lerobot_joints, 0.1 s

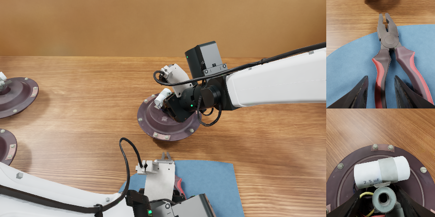R joints 25 109 64 -3 -15 -17, 415 -2 87, 47 52 -72, 75 -66 1, 39. L joints -71 96 35 -11 -39 -63, 192 15 29, 67 -3 -74, -3 -100 1, 34. Camera 1 -1 531, 67 3 -74, 3 -100 -1
{"right_j1.pos": 25.4, "right_j2.pos": 109.3, "right_j3.pos": 64.1, "right_j4.pos": -2.9, "right_j5.pos": -15.4, "right_j6.pos": -17.4, "right_grip.pos": 42, "left_j1.pos": -71.1, "left_j2.pos": 96.5, "left_j3.pos": 35.0, "left_j4.pos": -10.5, "left_j5.pos": -39.0, "left_j6.pos": -63.0, "left_grip.pos": 37}

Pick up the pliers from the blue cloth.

{"right_j1.pos": 25.4, "right_j2.pos": 109.3, "right_j3.pos": 64.1, "right_j4.pos": -2.9, "right_j5.pos": -15.4, "right_j6.pos": -17.4, "right_grip.pos": 33, "left_j1.pos": -70.9, "left_j2.pos": 98.1, "left_j3.pos": 35.4, "left_j4.pos": -10.8, "left_j5.pos": -38.8, "left_j6.pos": -62.9, "left_grip.pos": 36}
